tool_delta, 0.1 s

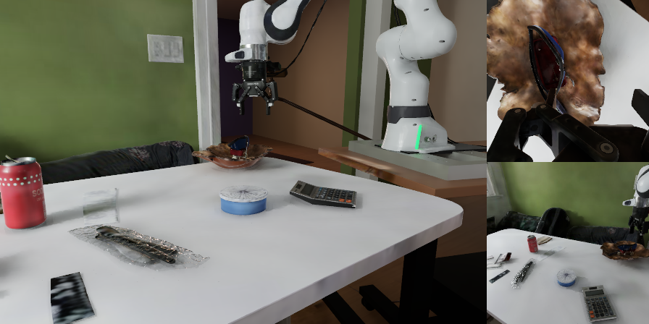R 38 72 1114, 2 100 0, 90 -2 -43, 88. Camera 239, 0 20 98, 100 0 0

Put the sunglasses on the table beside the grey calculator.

R502480508501499496500
